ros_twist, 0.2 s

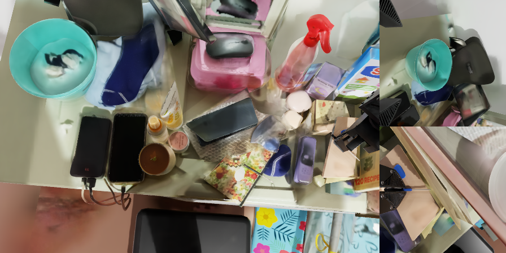R 335 -293 69, 0 -3 -100, -73 68 -2, 4. L 268 447 227, 76 -30 -58, -38 -93 0, 103. Camera 177 30 731, 24 2 -97, 9 -100 0

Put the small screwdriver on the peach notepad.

right_twist: {linear: {x: 0.002, y: 0.002, z: -0.001}, angular: {x: 0.00, y: 0.00, z: 0.00}}
right_gripper: {position: 0.018}
left_twist: {linear: {x: 0.000, y: 0.000, z: 0.000}, angular: {x: 0.00, y: 0.00, z: 0.00}}
left_gripper: {position: 0.103}
